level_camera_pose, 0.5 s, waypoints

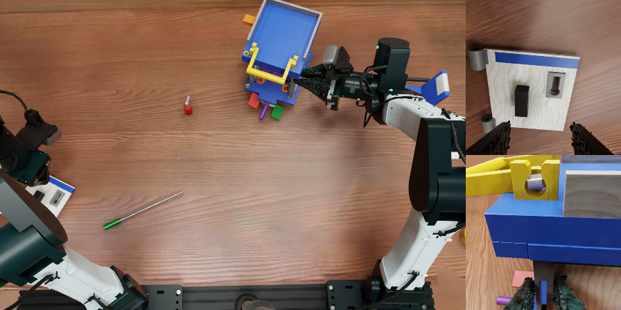R 149 754 438, -94 20 28, 28 -5 96, 12. L -411 800 228, 0 99 -12, 93 -4 -37, 38. Camera 899, 0 95 33, 100 0 0
R537689359406520528528495596012 L397700307500599488593496463038

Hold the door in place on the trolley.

R530689352403517517517499599000 L391705305498599484590495457039
